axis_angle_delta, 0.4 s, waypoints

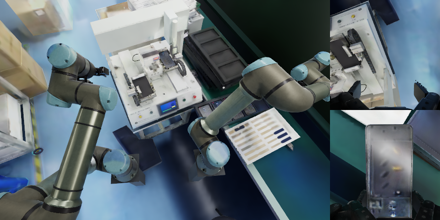R 392 -823 120, 0 1 -100, 62 78 1, 75. L 371 319 427, 47 2 -88, -1 100 1, 88. Camera -192 24 1097, 46 -3 -89, -7 -100 0

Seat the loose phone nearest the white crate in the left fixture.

right position: -3.0 15.4 2.9; rotation: 0.05 -0.08 1.00 9.4; gripper: 3.5
